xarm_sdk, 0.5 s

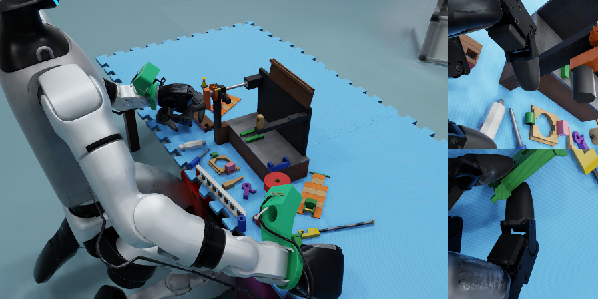R 279 -337 29, 22 54 -81, 92 -40 -1, 11, tips 8 78 123, 5 98 117, -42 46 51. L 279 88 64, -23 -92 -32, -92 31 -25, 51, tips -8 -57 130, -9 -117 125, -46 -48 60. Camera -94 -681 655, 41 67 -62, 85 -53 0
right.set_servo_cartesian([279.2, -337.1, 28.5, -179.3, -35.6, 66.2])
right.set_gripper_position(96)
right.move_thumb(7.9, 78.0, 122.7)
right.move_index(4.6, 97.8, 116.5)
right.move_middle(-42.2, 45.9, 50.9)
left.set_servo_cartesian([278.8, 87.6, 63.5, -141.5, -66.2, -144.8])
left.set_gripper_position(453)
left.move_thumb(-7.7, -57.2, 130.2)
left.move_index(-9.2, -116.7, 125.3)
left.move_middle(-46.1, -47.8, 60.0)

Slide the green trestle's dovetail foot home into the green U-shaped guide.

right.set_servo_cartesian([280.3, -333.9, 50.4, -180.0, -34.2, 68.3])
right.set_gripper_position(0)
right.move_index(4.4, 98.6, 116.9)
left.set_servo_cartesian([278.8, 87.5, 63.5, -141.5, -66.1, -144.9])
left.set_gripper_position(509)
left.move_thumb(-7.6, -57.8, 130.2)
left.move_index(-9.1, -116.4, 125.3)
